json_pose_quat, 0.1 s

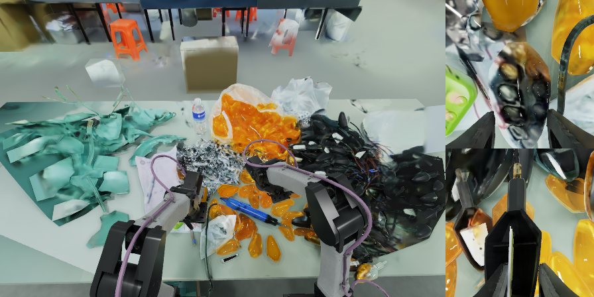R 367 -189 92, 25 -63 -73, -97 -15 -20, 21. L 282 166 64, 22 -6 -97, -11 -99 3, 38. Camera -62 75 827, 67 -2 -74, -2 -100 0
{"right": {"position": [0.367, -0.189, 0.092], "rotation": [0.158, 0.683, -0.633, 0.328], "gripper": 0.021}, "left": {"position": [0.282, 0.166, 0.064], "rotation": [0.022, 0.992, -0.051, 0.113], "gripper": 0.038}}

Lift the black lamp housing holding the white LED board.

{"right": {"position": [0.361, -0.193, 0.101], "rotation": [0.162, 0.679, -0.635, 0.332], "gripper": 0.015}, "left": {"position": [0.282, 0.173, 0.071], "rotation": [0.004, 0.992, -0.049, 0.121], "gripper": 0.032}}
